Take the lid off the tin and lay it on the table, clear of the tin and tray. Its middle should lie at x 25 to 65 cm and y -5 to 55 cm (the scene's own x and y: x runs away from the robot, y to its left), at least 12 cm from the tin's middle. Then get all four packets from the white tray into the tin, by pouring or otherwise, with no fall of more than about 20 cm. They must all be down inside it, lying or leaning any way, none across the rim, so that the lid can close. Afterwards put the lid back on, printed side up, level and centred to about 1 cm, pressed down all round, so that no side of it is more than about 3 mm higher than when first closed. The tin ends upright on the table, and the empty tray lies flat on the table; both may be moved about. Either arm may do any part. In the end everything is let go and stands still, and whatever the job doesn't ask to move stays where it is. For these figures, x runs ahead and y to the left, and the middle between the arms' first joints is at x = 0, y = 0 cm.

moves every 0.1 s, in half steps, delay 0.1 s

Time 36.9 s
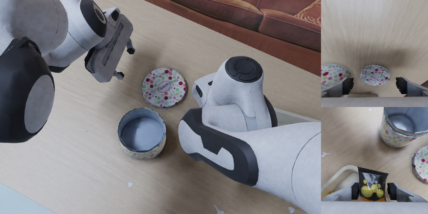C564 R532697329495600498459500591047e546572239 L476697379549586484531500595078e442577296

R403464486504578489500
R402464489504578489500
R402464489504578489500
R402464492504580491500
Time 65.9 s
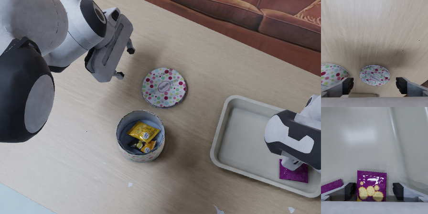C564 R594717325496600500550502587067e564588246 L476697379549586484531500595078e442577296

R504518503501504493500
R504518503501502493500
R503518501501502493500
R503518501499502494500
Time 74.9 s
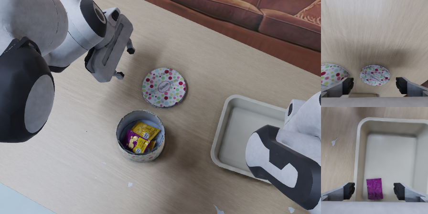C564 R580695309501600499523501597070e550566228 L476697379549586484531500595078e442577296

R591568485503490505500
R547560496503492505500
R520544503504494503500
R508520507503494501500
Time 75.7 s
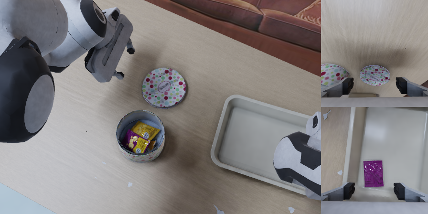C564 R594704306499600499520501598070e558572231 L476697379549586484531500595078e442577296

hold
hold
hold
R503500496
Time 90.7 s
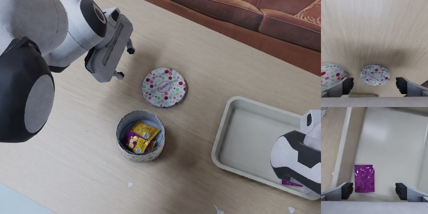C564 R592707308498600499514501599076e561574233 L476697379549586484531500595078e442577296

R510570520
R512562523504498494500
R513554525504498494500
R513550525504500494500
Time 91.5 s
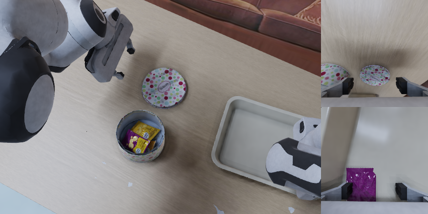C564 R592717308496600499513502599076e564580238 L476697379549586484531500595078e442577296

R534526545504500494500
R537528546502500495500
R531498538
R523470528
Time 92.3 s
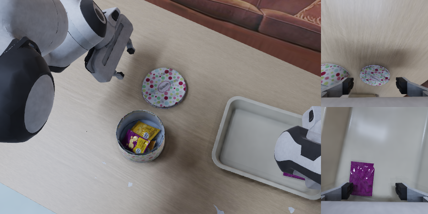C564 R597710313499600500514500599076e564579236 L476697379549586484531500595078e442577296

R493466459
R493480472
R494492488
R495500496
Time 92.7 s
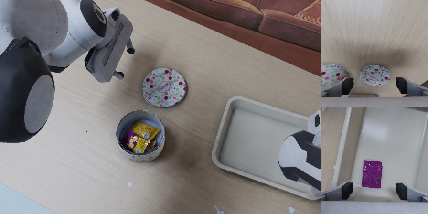C564 R597705308499600500514500599076e561574232 L476697379549586484531500595078e442577296

R497504499
R500504500
R501504502
hold
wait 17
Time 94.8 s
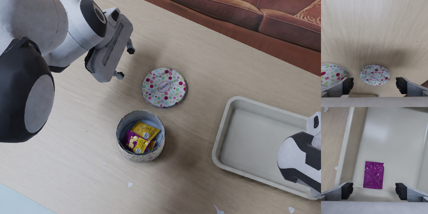C564 R596705307499600500513500599076e561573231 L476697379549586484531500595078e442577296

hold
hold
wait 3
R500524500502510499495
R503542501502516499495
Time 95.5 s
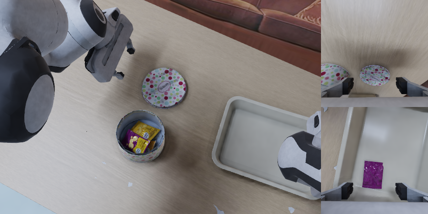C564 R597705307499600500514500599076e562574232 L476697379549586484531500595078e442577296

R502554499500522500495
R500556500499518498500
R498548505499512498500
R499536507498508496500
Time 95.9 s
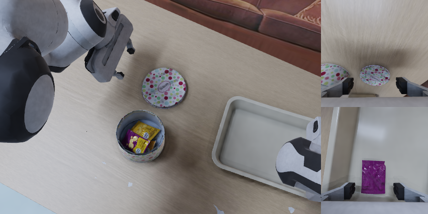C564 R597712306498600501520500598069e564577234 L476697379549586484531500595078e442577296

R499526507498506496500
R500520504498504496500
R500518504
R499518503
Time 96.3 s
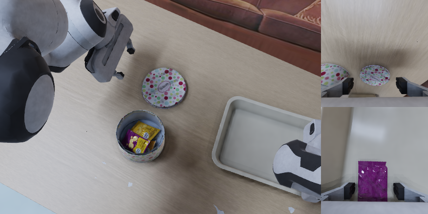C564 R597717307497600501522500598069e565580237 L476697379549586484531500595078e442577296

R499520503500504496500
R499516503499504494500
R499514503499502494500
R499514503
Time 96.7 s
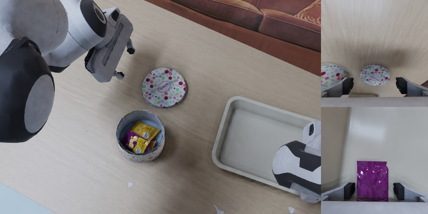C564 R597718307497600501522500598069e566581237 L476697379549586484531500595078e442577296

R499514503
R498514501
R498514501
R498514501
R498514501
R498514501
R497510499
R497506495
R497506495500502496495
R497506495500502496495
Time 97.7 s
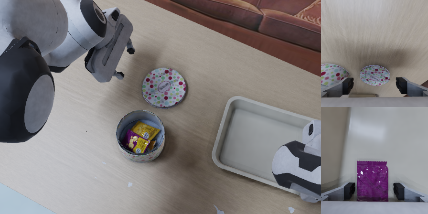C564 R597718307498600501522500598068e565581238 L476697379549586484531500595078e442577296

R497506495500502496495
R497506495498502496495
R496506493498502496495
R496506493499502498495
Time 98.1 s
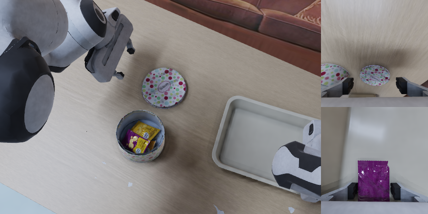C564 R597718307498600501522499598056e565581238 L476697379549586484531500595078e442577296

R495506494499502498495
R495506494499502498495
R495506494499502498495
R495506494499502498495
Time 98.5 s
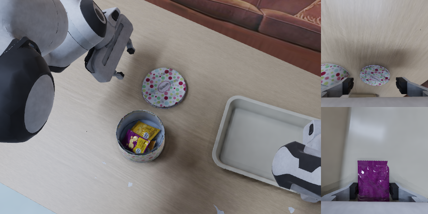C564 R597718307498600501522499598053e566581238 L476697379549586484531500595078e442577296

R495506494499502498495
R495506494499502498508
R495506494
R495506494
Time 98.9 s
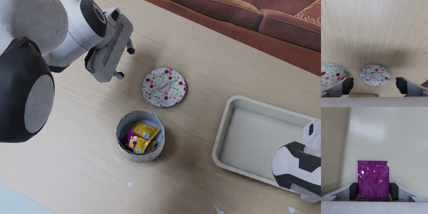C564 R597718307498600501522499598053e566581238 L476697379549586484531500595078e442577296

R495506494
R495506494
R495506494
R495506494
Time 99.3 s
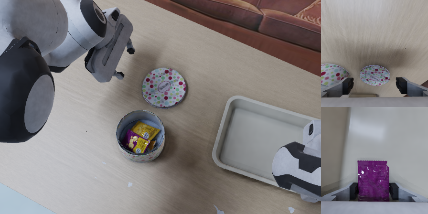C564 R597718307499600501522499598053e565580237 L476697379549586484531500595078e442577296

R495506494
R493450495
R493396495
R457362499499504498500
R420340501496506500500
R369370502496510500500
R335410503494512501500
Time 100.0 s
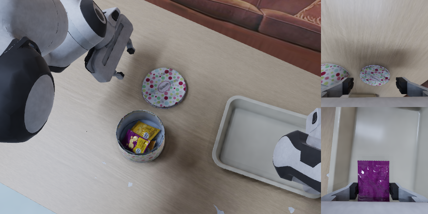C564 R593704311500600503523497597053e560574233 L476697379549586484531500595078e442577296

R317448501494514501500
R312468501492514502500
R317474506494514501500
R325472508496514500500
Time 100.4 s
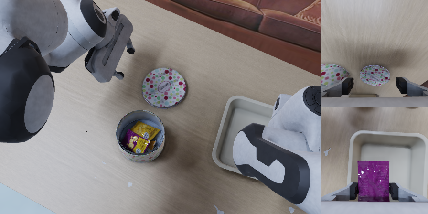C564 R566697315499600503528498596053e548567231 L476697379549586484531500595078e442577296

R328470511495516498500
R331470512496516497500
R332470514495514498500
R334470513495514498500
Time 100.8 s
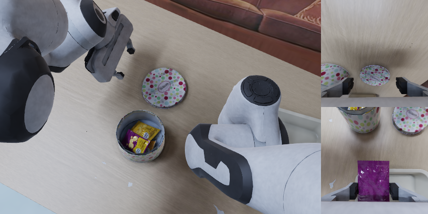C564 R538695320498600503533498594053e539566233 L476697379549586484531500595078e442577296

R336470516494514496500
R336470523495514496500
R337472527495514496500
R337478532495514496500
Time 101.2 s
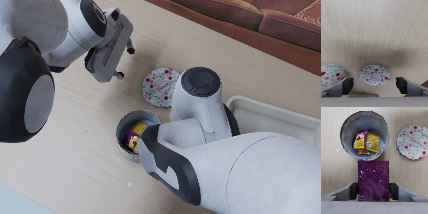C564 R512693323497600503539498592053e531566236 L476697379549586484531500595078e442577296

R361498530494510496500
R384514528493506495500
R431536524493504495500
R468552521494504496500
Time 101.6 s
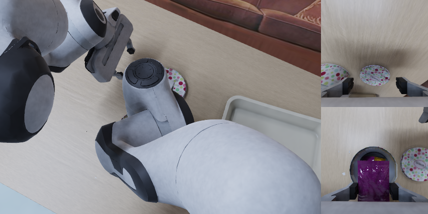C564 R489692326498600503542498591053e525569240 L476697379549586484531500595078e442577296

R497558515494504496500
R506558512495504496500
R505538513498502496514
R497518513501502497509
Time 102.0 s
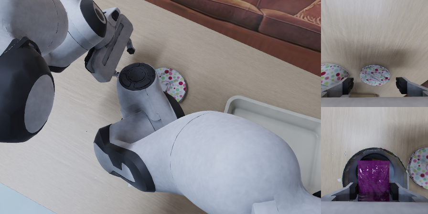C564 R487701327498600500543501590056e525574246 L476697379549586484531500595078e442577296

R495502512
R496492509
R497490508
R496492506
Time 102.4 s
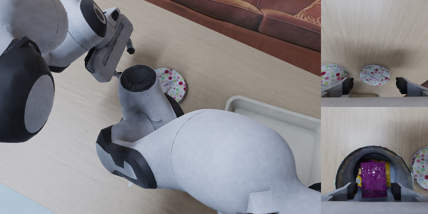C564 R487703328498600500543501590060e525576248 L476697379549586484531500595078e442577296

R498492505
R498492505
R498492505
R498492505
R498492505
R498492505
R499494503
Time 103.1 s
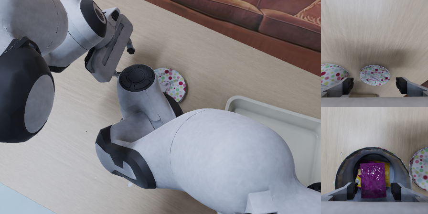C564 R487703328498600500544500590060e525576248 L476697379549586484531500595078e442577296

R502496499
R504496498
R504496498
R504496498
R504496498
R504496498
R503496496
R501496497
R501496497
R501496497
R501496497
R501496497
R501496497
R503496496
R503496496
R503498496
R503498496
R503498496
R503498496
R503456496
R501414497
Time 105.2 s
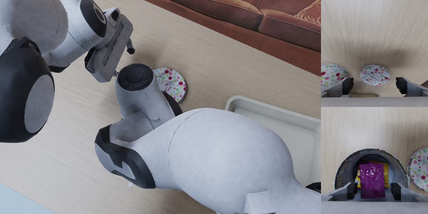C564 R487702329499600501544500590060e524575247 L476697379549586484531500595078e442577296

R535416534504496512518
R568432567509492527518
R604464595512486537508
R622490611513484543500
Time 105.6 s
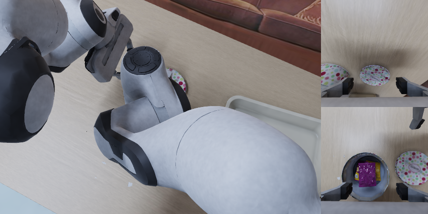C564 R492690334496600504543498590079e527572243 L476697379549586484531500595078e442577296

R618504622516484548500
R606510630519484551500
R592530633520484553500
R585548632520484553500
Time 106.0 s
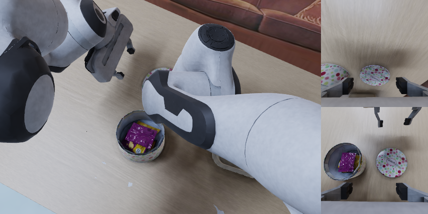C564 R512687349478597509537500593078e541577247 L476697379549586484531500595078e442578296

R552596602515488542500 L531536491
R522636574509492531500 L563572479
R495634547506494521500 L562588482
R482612536507496514500 L547592487
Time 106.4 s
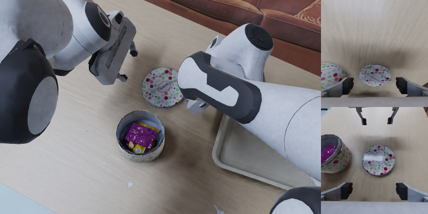C564 R522699360463592511532501595078e553591255 L480700377548586484531500595078e443579297

R488568533509498509500 L522568500
R496532531509500504500 L505540511
R503510528510500502500 L502518517
R506504524510500502500 L506506520
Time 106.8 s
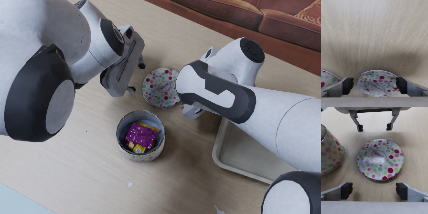C564 R519710362458590510531503595078e555600259 L483709374547587483532502595078e447583300

R507506519510500502500 L506506520
R505508515508500503500 L505506518
R505508515508498503500 L504508516
R505508515508498503500 L504508516
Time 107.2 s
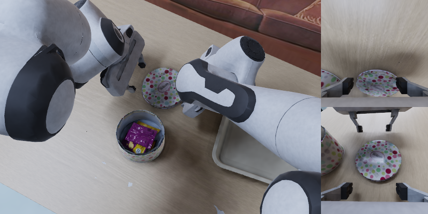C564 R520709363459590511531503595078e554600260 L484709375547587484531501595078e447583300

R505508515508500503500 L503508514
R505508515508500503500 L503508514
R505510515508500503500 L503508514
R505510513508500503500 L503508514
R505510513508500503500 L503508514
R505510513508500503500 L503508514
R505510513508500503500 L503508510
R505510513508500503500 L505506506
R505510513505500502500 L505504502
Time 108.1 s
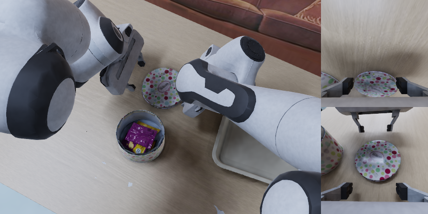C564 R520710363459590512531502595078e554600260 L483710376548587484531500595078e446584301

R505508509 L507502501
R504504507 L507502501
R503500505 L504500500
R500498504 L504500500
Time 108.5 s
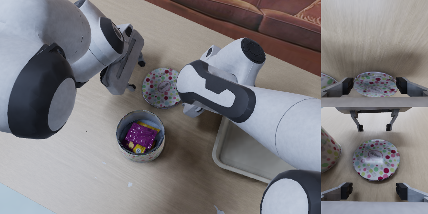C564 R520711364458590513531501595078e555602260 L483710377548586484531500595078e446584301

R500498504 L504500500
R500498504 L504500500
L504500500
L504500500
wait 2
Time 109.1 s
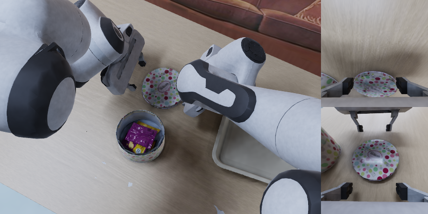C564 R520711364458590513531500595078e555602260 L484710377548586484531500595078e446584301

hold
hold
hold
R496512500 L502510499
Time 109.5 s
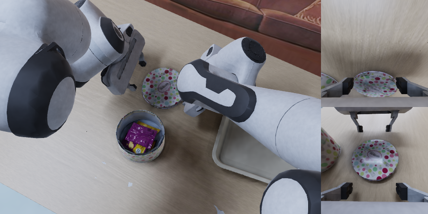C564 R521711365458590513531500595078e555602260 L484710377549586484531500595078e446584301

R494520501 L504520498
R492526502 L505526497
R493526504 L506526499
R494522505 L507522501
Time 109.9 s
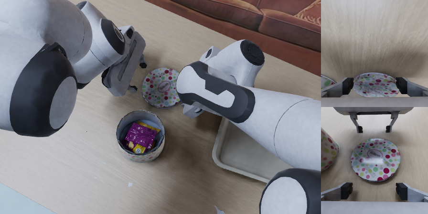C564 R520713364458590514531500595078e555603261 L485712376549585483531501595078e446585302

R492520506 L510520502
R492518506 L510518502
R492516506 L510518502
R494512505 L506514504
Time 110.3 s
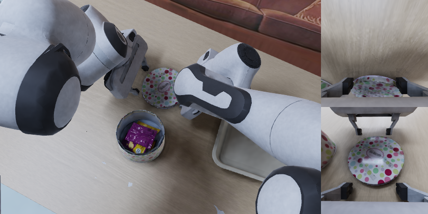C564 R518716365457589514531500595078e555606262 L486715375550585482532502595078e447587303

R497508504 L502510504
R502504504 L500506504505500504500
L498504505505500504500
L498504505505500504500
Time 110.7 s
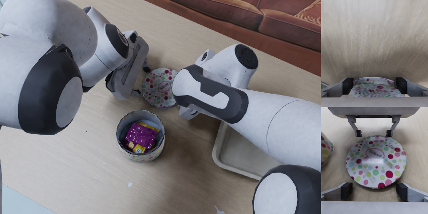C564 R517717365457589514531500595078e554607263 L487716375550585482532502595078e447588304

L498504505505498504500
L497504504505498504500
L497504504505498504500
L497504504
